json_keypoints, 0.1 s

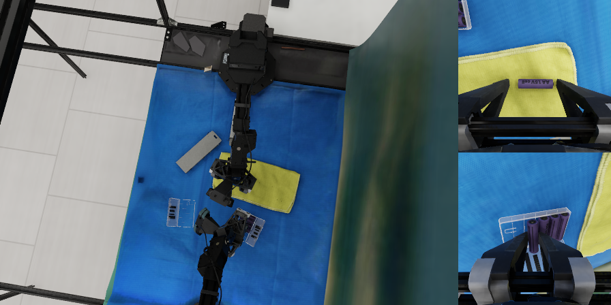R 68 -111 25, 29 25 -93, 22 92 31, 13. L 8 40 32, -7 -19 -98, -95 31 1, 65. Camera 25 -94 1302, -3 18 -98, 99 16 0
{"right": {"points": [33.3, -140.2, 136.5, 64.2, -125.7, 20.3, 71.2, -95.6, 30.5]}, "left": {"points": [15.8, 63.0, 149.5, -32.8, 53.8, 32.1, 48.0, 27.0, 31.7]}}

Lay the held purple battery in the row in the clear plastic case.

{"right": {"points": [29.4, -138.7, 136.4, 60.7, -120.4, 21.3, 66.0, -96.5, 29.4]}, "left": {"points": [16.3, 66.6, 144.9, -33.7, 59.3, 27.7, 48.8, 32.2, 26.3]}}
